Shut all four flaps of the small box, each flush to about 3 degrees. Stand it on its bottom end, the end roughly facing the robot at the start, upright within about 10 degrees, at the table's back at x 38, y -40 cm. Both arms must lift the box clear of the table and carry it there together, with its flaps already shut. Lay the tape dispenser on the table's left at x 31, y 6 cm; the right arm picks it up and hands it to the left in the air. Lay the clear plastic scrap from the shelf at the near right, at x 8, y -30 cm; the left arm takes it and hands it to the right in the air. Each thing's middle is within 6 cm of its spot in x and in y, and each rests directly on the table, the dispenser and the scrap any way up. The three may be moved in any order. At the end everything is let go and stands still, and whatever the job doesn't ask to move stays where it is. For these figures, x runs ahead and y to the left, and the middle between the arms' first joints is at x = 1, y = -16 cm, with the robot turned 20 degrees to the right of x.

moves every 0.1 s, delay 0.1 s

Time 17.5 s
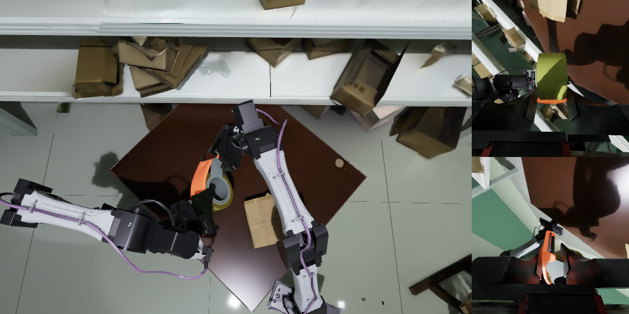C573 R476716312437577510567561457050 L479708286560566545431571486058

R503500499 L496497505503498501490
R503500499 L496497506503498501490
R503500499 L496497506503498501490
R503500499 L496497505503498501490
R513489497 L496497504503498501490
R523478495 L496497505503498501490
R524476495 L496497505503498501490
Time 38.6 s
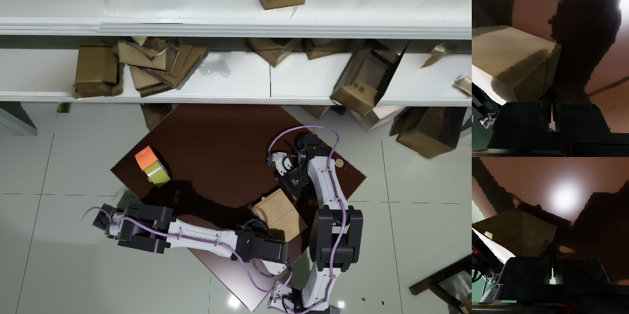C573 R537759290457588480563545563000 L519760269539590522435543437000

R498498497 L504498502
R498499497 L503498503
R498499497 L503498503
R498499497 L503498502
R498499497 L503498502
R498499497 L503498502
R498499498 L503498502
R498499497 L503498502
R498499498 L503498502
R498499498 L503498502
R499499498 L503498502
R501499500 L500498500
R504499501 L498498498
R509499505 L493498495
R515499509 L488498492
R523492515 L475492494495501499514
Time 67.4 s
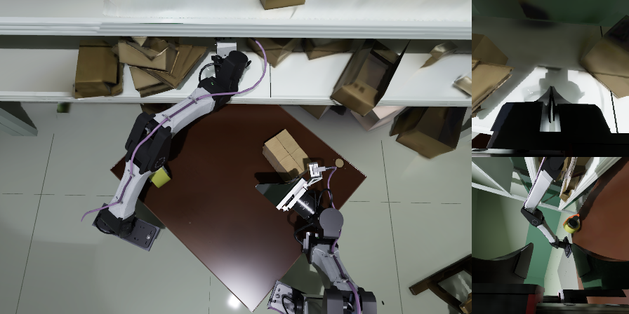C573 R513707294425492566511596524087 L488732409490536593599499511000

L499512498497501502500
L499512498497501502500
L499512498497501502500
L499512498497501502500
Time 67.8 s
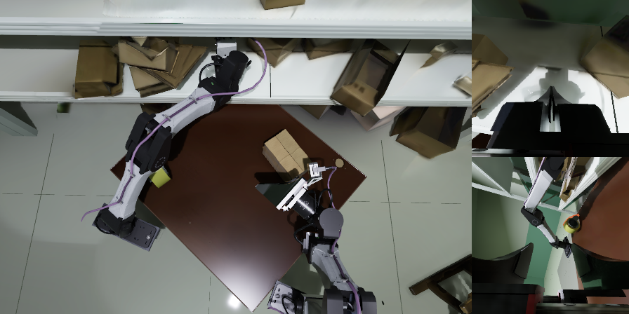C573 R513707294425492566511596524087 L488732409490536593599500511000

L499512498497501502500
L499512498497501502500
L499512498497501502500
L503512497497501502500
L507512496497501502500
L511512495497501502500
L514512493497501501500
L516512492497502501500
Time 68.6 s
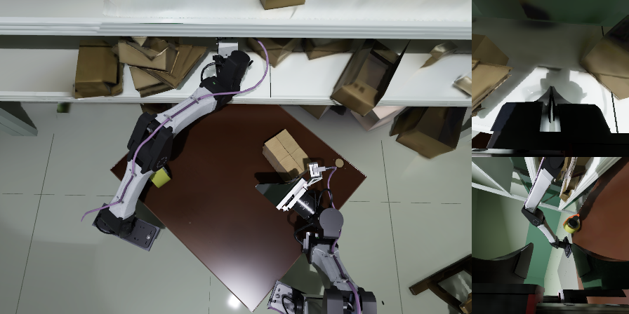C573 R513707294425492566511596524087 L489732410488536593599501513000

L517512492497502500500
L516512492497503500500
L515512493497503500500
L514512493497503499500
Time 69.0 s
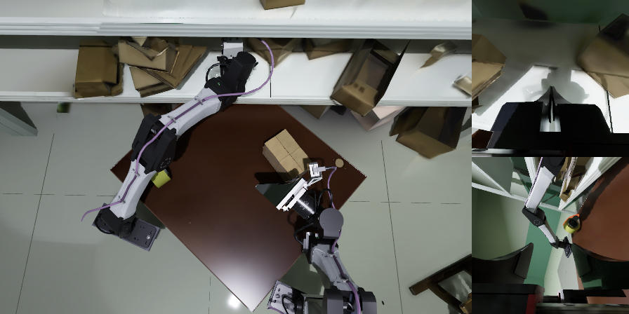C573 R513707294425492566511596524087 L492732409487535593599502513000

L515512493497502499500
L513512493497502499500
L510512494497503500500
L507512494497503500500
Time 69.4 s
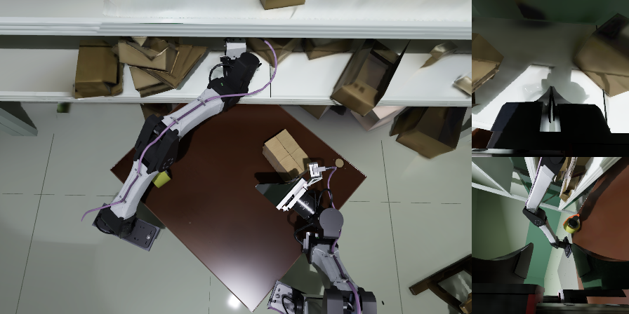C573 R513707294425492566511596524087 L494732408488535593599501513000

L506512495496502500500
L505512495496502500500
L505512495497502500500
L505511495497503500500
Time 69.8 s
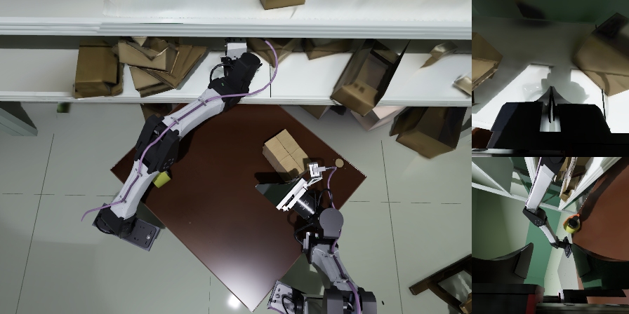C573 R513707294425492566511596524087 L494732408487536593599501513000

L505511495497503500500
L504511496497503500500
L504511496497503501500
L504511496497503501500
L504511496497503501500
L503511496497502501500
L503511496497502501500
L503511497497502501500
L503511497497502501500
L502511497497502501500
L502511497497502501500
L502510497497502501500
L502511497497502501500
L502509498497502501500
L501506498497502501500
L500504499497502501500
L500503500497502501500
L500500500497502501500
L499499501497502501500
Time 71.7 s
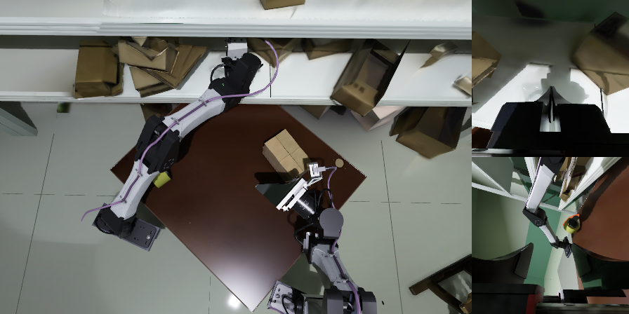C573 R513707294425492566511596524087 L495732408488536592599501512000

L498495502498502501514
L498491503500502500506
L499478503504501501509
L500463503508501500500
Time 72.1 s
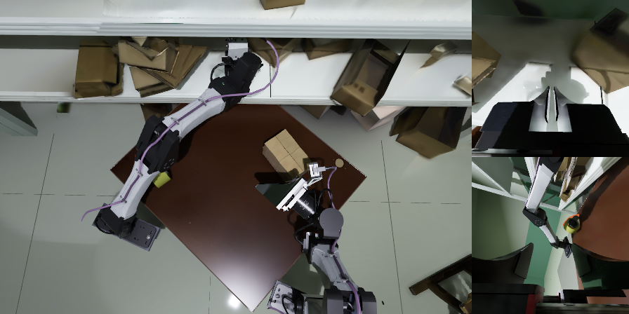C573 R513707294425492566511596524087 L495732407489538592599502511006

L501450502512501501514
L502436502516500500510
L500437503515499499506
L498433507516498495500
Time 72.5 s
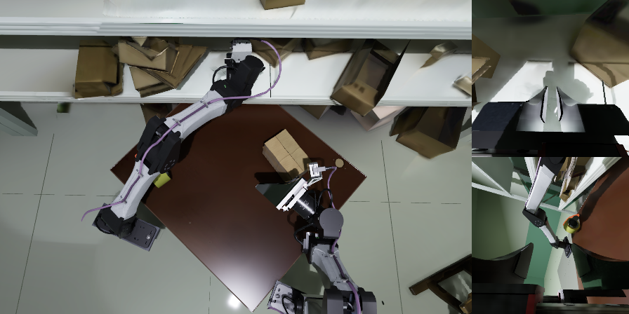C573 R513707294425492566511596524087 L497734405491538592599510506019

L495434510516496492500
L493434512516495491500
L493434512516495491500
L493434512516495491500
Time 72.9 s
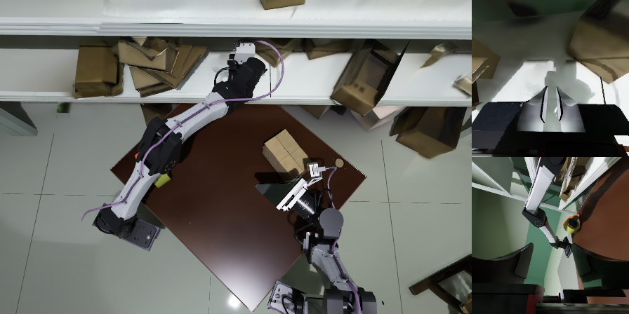C573 R513707294425492566511596524087 L498734404491538592599512505019

L493435511515495490500
L495436512515495489500
L498441511515496489500
L501453510513497490500
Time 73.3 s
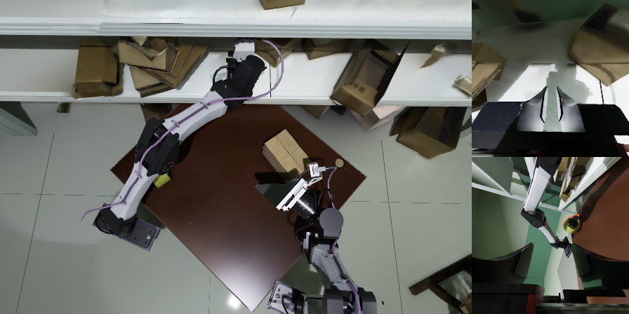C573 R513707294425492566511596524087 L496725405489533594599511507019

L502469509509499491500
L503485507505500494500
L502494505503500496500
L501497504
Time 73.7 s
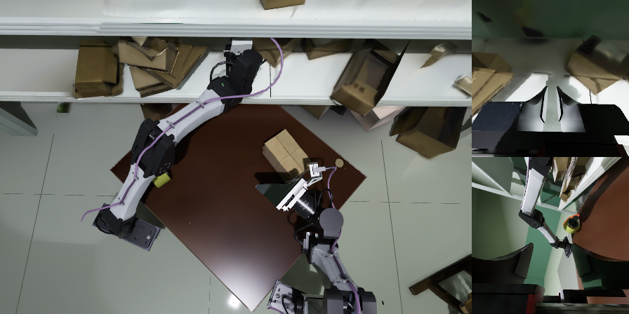C573 R513707294425492566511596524087 L497718406490527596599505509019

L501499503
L500501502
L501502501
L502502500
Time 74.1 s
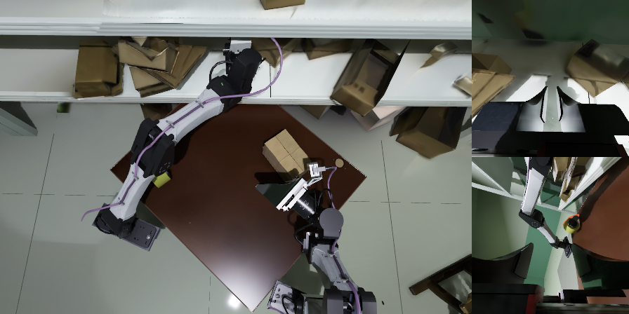C573 R513707294425492566511596524087 L496717407490526596599503510019

L502502500
L502503500
L501504499
L501505500
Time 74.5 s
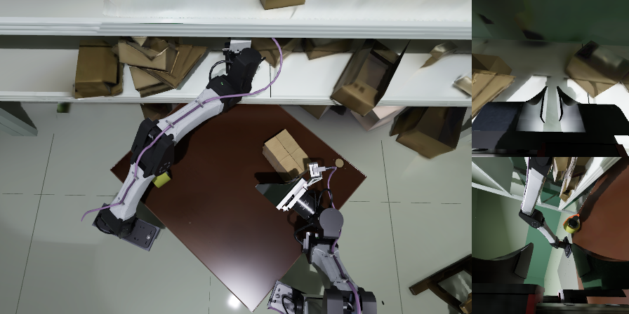C573 R513707294425492566511596524087 L497716407490525596599502510019

L501505499
L503505489498508501507
L505505479497516501507
L507503469496523501512
L511490468498527499508
L514483471500529497511
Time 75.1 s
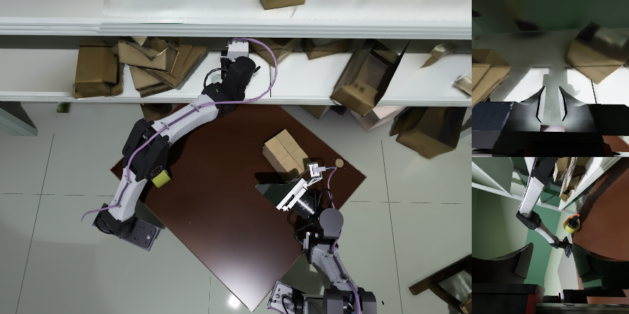C573 R513707294425492566511596524087 L496722400501532595600505498031

L514485473500529497507
L512493478499529499510
L510499481499529500506
L508501483499529501509
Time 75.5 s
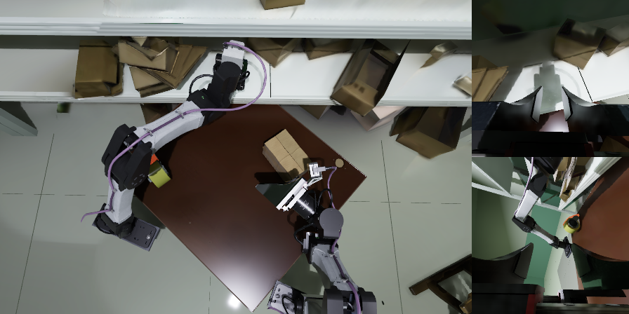C573 R513707294425492566511596524087 L497719392527534590596501471045

L508501483499529501506
L508498484500529501509
L508497484500530501506
L507498485500530501508
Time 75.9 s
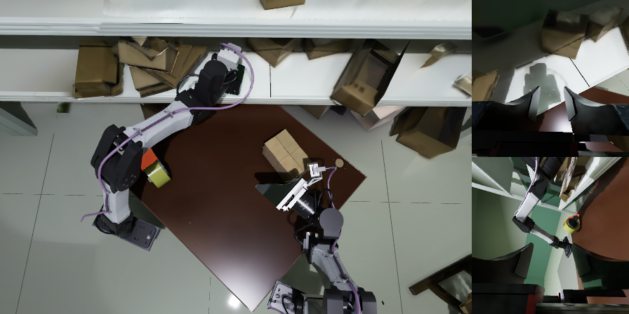C573 R513707294425492566511596524087 L497720390547537580586501449056

L506500485500529501505
L504503485500529502508
L504505484500529502506
L503506483499529502508
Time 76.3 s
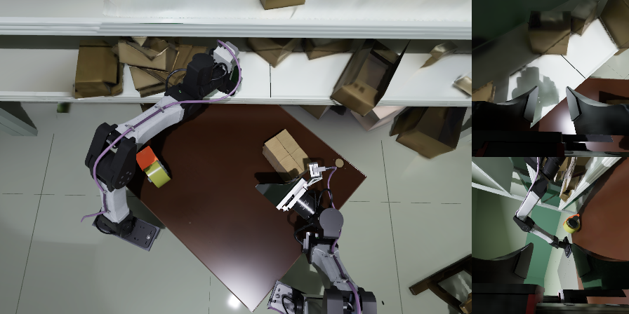C573 R513707294425492566511596524087 L497720389562537569574500433063

L502507483498529503505
L502509483498529503508
L503509484498529503506
L504514484497529504508
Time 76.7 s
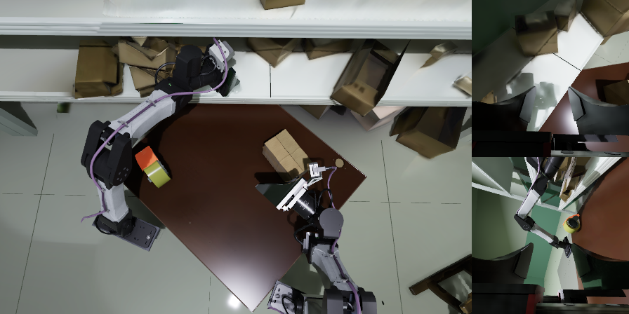C573 R513707294425492566511596524087 L495717388577536552556502417074

L503522484495529505505
L502530483493529505508
L500533481492529506505
L500529482492523504500
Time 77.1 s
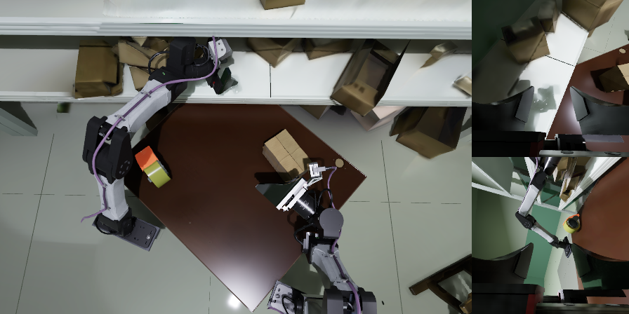C573 R513707294425492566511596524087 L495718388586539534535503407084

L501522482493516503500
L500500500500500500500
L500500500
L499503502
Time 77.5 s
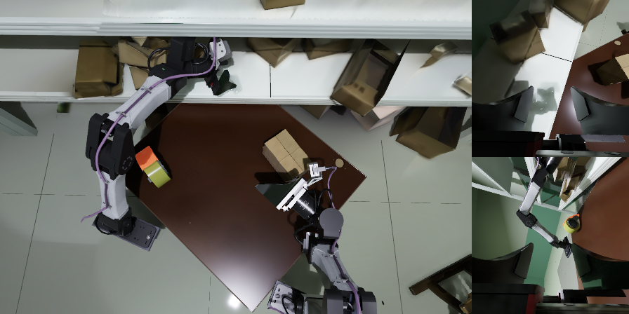C573 R513707294425492566511596524087 L495719388586540531533502406084

L500502501
L500502500
L500502500
L500502500
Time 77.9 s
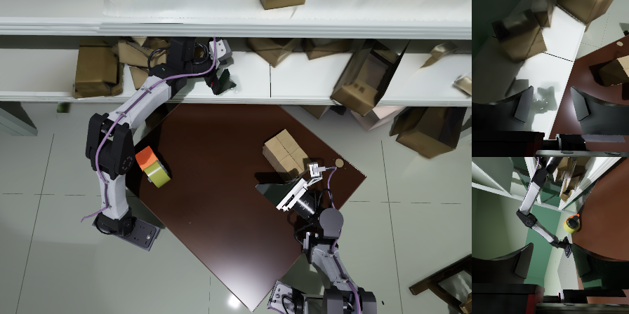C573 R513707294425492566511596524087 L495719388586540533535503406084

L500503499
L500503498
L499502498
L500501498
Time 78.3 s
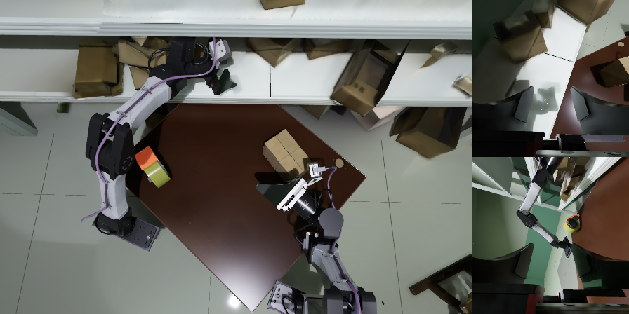C573 R513707294425492566511596524087 L495720389586540533535503406084

hold
hold
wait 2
L501508500499502498500
L502517501498504496500
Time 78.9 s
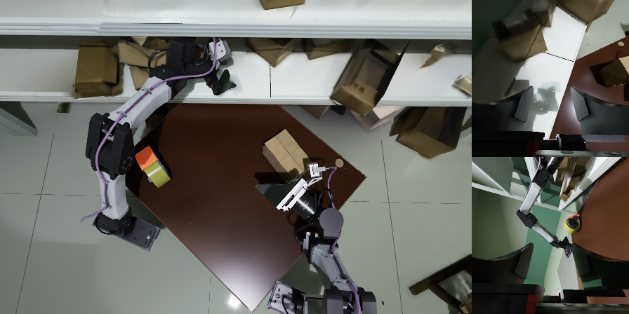C573 R513707294425492566511596524087 L494721388586540533535502406084

L504524503497506499500
L506529505495508501500
L508534506494510505500
L508538504493511509500
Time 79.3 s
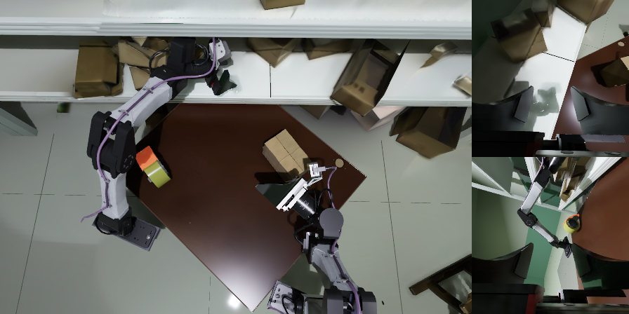C573 R513707294425492566511596524087 L495723390587539532534502406084

L505539498493513510500
L503539493493515511500
L502540490492516510500
L501541488491517510500
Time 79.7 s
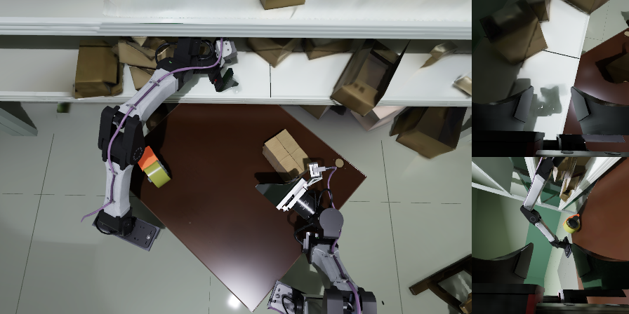C573 R513707294425492566511596524087 L497727393586545525526505404084

L500541486491516510500
L499540485491515509500
L498537484490513508500
L498535484490510507500
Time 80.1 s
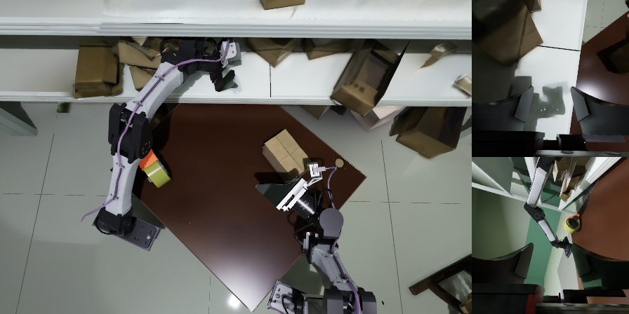C573 R513707294425492566511596524087 L498732394583553516515506401084

L499535484491508506500
L499535484491507506500
L501534487492506505500
L501532489492505505500
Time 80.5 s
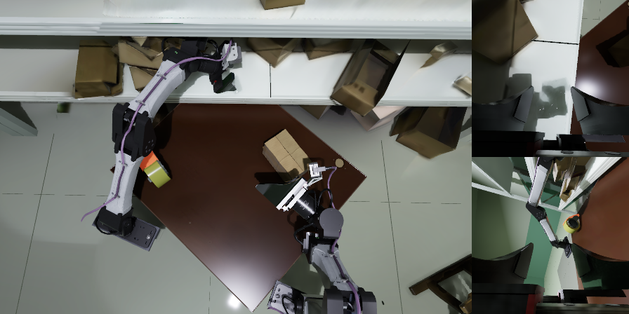C573 R513707294425492566511596524087 L497735393582556512511505401084

L500529490492504504500
L500525491493504503500
L500524490493503503500
L500524491494503503500
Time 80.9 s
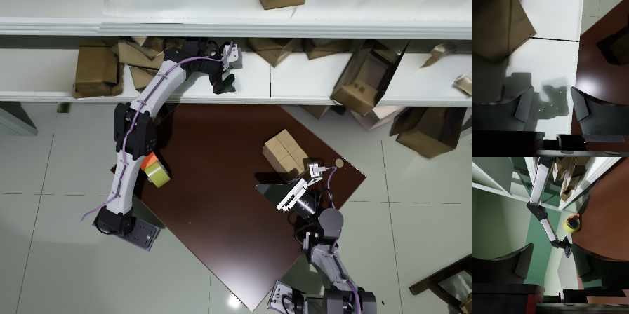C573 R513707294425492566511596524087 L497736393581557511511504401084

L500524491494503503500
L500522491494503502500
L501515492495503501500
L501511494496502501500
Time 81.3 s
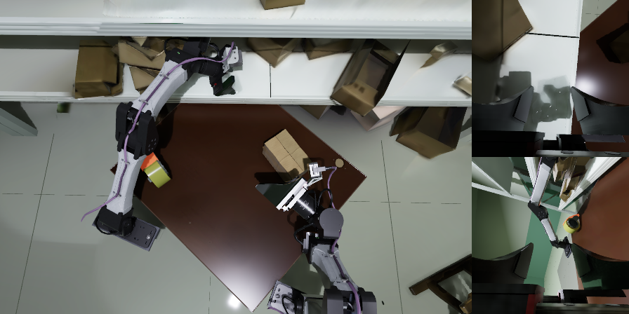C573 R513707294425492566511596524087 L497739392581559508510501400084

L501510495497501501500
L500509496
L500507497
L499507497
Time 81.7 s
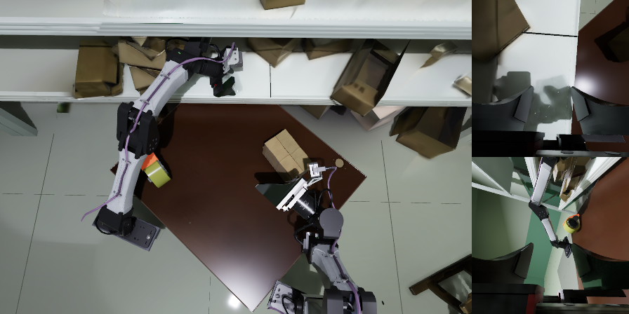C573 R513707294425492566511596524087 L497740391581559506508500400084

L499506497
L499506497
L499505497
L498505497497499502500
